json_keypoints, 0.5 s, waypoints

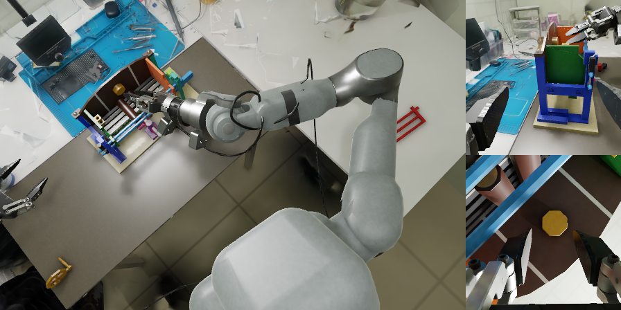R 587 32 182, 81 49 -31, -15 69 71, 42. L 526 330 213, 40 -90 -17, -91 -41 0, 80. Camera 98 34 1074, 22 -14 -96, -55 -84 0
{"right": {"points": [489.1, -27.7, 219.7, 591.1, 10.0, 160.1, 582.0, 53.0, 204.3]}, "left": {"points": [478.1, 437.5, 233.4, 481.0, 309.3, 212.8, 571.8, 350.0, 212.4]}}

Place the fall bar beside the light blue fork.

{"right": {"points": [486.2, -28.7, 222.1, 588.7, 9.2, 163.5, 579.1, 52.2, 207.8]}, "left": {"points": [477.9, 437.3, 233.3, 480.6, 308.9, 212.7, 572.2, 350.1, 212.4]}}
